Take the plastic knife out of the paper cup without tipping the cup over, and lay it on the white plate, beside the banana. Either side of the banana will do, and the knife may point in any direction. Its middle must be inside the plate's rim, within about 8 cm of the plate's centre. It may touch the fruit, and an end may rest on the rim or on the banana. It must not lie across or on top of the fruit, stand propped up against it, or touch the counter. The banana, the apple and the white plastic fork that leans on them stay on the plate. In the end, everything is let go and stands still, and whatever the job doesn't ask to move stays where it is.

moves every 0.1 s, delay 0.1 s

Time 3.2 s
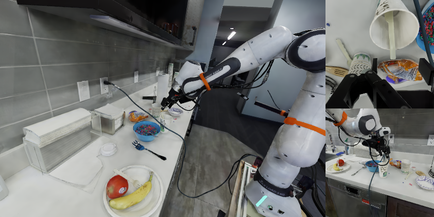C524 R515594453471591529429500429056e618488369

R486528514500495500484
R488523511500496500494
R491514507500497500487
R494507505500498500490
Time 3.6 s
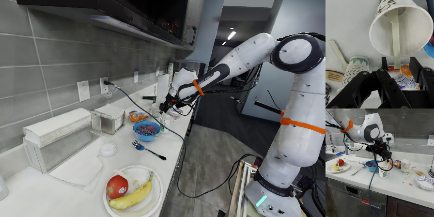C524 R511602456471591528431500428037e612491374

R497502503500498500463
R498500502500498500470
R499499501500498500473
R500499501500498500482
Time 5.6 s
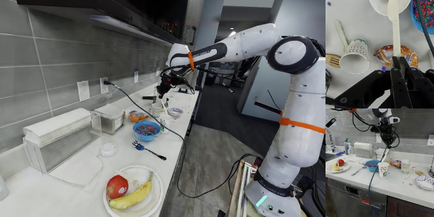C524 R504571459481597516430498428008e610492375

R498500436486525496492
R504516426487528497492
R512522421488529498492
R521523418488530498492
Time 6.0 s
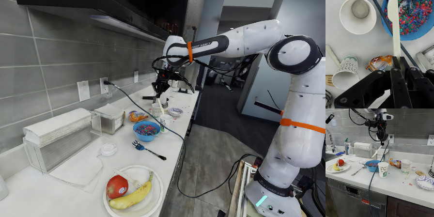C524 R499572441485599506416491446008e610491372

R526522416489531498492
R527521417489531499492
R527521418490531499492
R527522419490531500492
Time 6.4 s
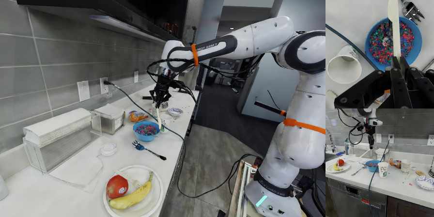C524 R502579417487599495405487472008e615489365

R526523420491531500492
R525525421491531499492
R525526423491532499492
R524527425491532499492
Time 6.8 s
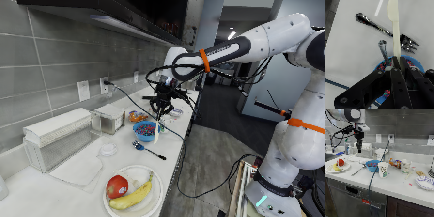C524 R504587393486598487401485500008e620486359

R523528427490532499492
R523529429490533499492
R522530431490533499492
R521531432490533499492
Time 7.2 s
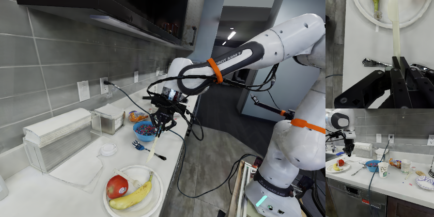C524 R506596370481596479405488530008e623485354

R520532434490533499492
R520532435490533499492
R519531440490532498492
R517530445491531498492
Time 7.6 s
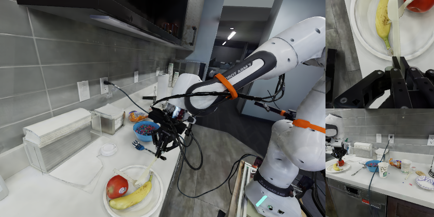C524 R508606349475593474419494558008e624485350

R515524458493525498492
R512520469495520498492
R509513484497514498492
R506508494498509499492
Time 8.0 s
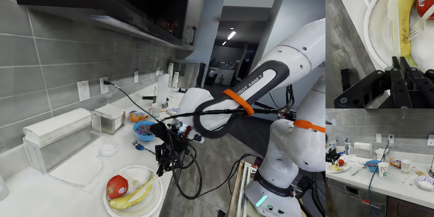C524 R510612337470592473431499572008e624486348

R505504499499506499492
R505502501500505499492
R505502500500504499492
R505502500500504499492
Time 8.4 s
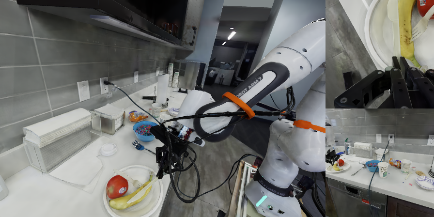C524 R510612337469591473433500574008e623486348

R506502500500503499492
R505501499
R503499499
R502498500
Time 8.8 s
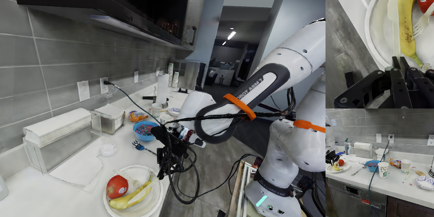C524 R511613337470592473435501576008e623486348

R501497501
R501497502
R501497502
R501498501
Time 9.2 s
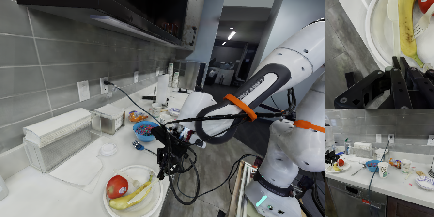C524 R511613337469591474435500576008e623486348

R501499501
hold
hold
hold
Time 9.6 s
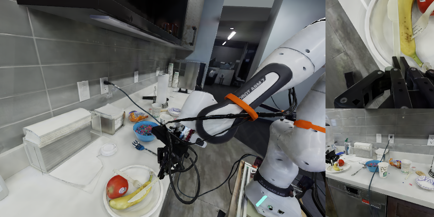C524 R512613337469591474436500576008e623486348

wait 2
R500510498
R500520497
R500529497
R497536497
R496536498
R494533498
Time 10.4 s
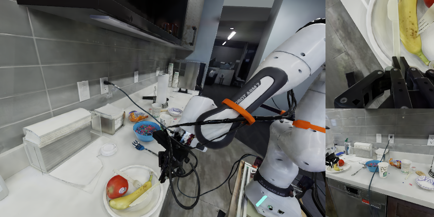C524 R513619337469592474437501577008e620486349

R493524498501498501518
R492515498501498501518
R491508497500498501517
R490505496500498501508
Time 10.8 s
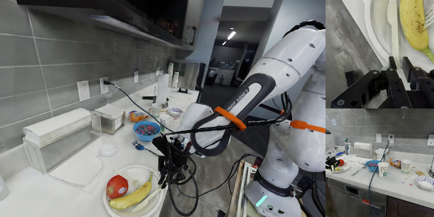C524 R514624337470592474437501577026e615487350

R490504496
R490504496
R492504497
R494505499
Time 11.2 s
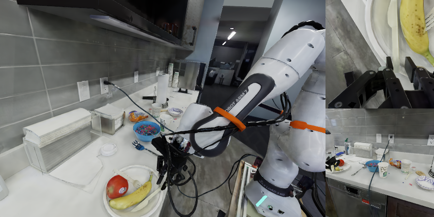C524 R512624336470592474436500576026e614488351

R496504501
R498502502
hold
R501498501
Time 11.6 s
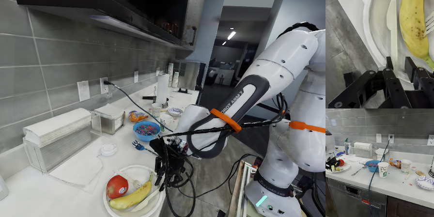C524 R511626336470592474435501576026e612488351

R502498500
R502498500
R502498500
R502498500
R502498500
R502498500
R502498501
R502490501
R503483502
R505470502500500500517
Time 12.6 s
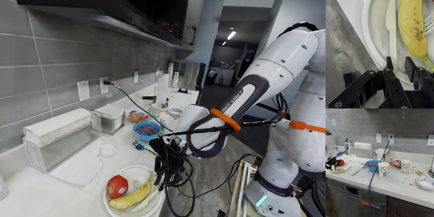C524 R510624336469591474435500576026e614488351

R508460502500500499517
R510452503500500498540
R512448504501500498534
R513456505501501498540
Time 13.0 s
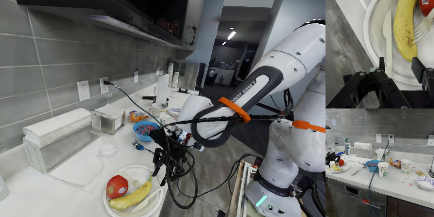C524 R509612336468591472434500575055e622486348

R513464506502501497533
R513481507502502497524
R512493507502502496515
R511502507501502496506
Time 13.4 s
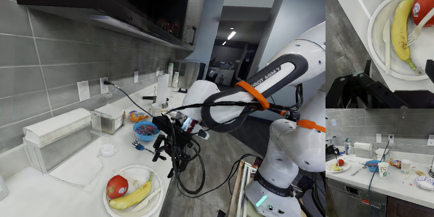C524 R510602335467590473434499575088e631485346

R510506507501501496500
R508506507501501496500
R507505506501501496500
R505503505501501497500
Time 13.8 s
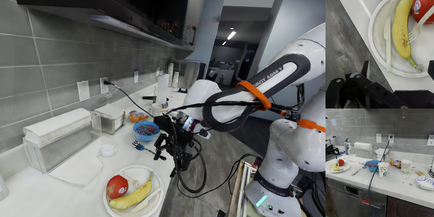C524 R512603336468591473435500576088e632485345

R503501503
hold
hold
hold
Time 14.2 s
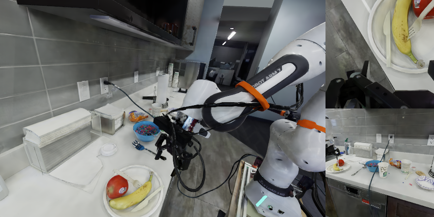C524 R513603337470592474435501576088e632485345

hold
hold
hold
hold
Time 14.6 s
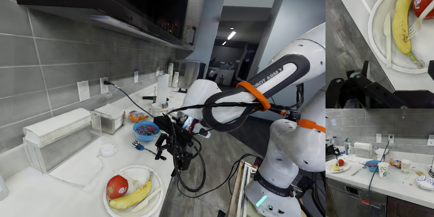C524 R513603337470592474435500576088e633485345

hold
hold
hold
hold
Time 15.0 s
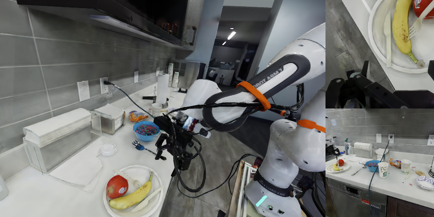C524 R513603337470592474435500576088e633485345

hold
hold
hold
hold
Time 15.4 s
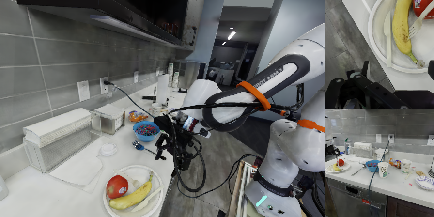C524 R513603337470592474435500576088e633485345

hold
hold
hold
hold
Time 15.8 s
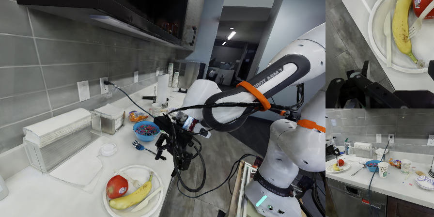C524 R513603337470592474435500576088e633485345

done
